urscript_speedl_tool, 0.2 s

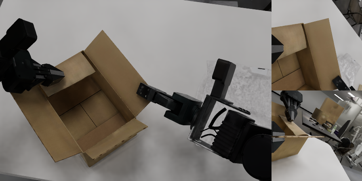R 22 715 372, -80 23 55, 47 81 34, 3. L -182 722 413, 66 70 25, 34 1 -94, 0. Camera 849, 0 89 46, 100 0 0

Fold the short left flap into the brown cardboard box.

speedl(in_tool([-0.009, 0.015, -0.014, -0.02, -0.01, 0.00]), a=5) # right
rq_move(196) # right
speedl(in_tool([-0.012, 0.005, 0.009, 0.00, 0.00, 0.00]), a=5) # left
rq_move(255) # left
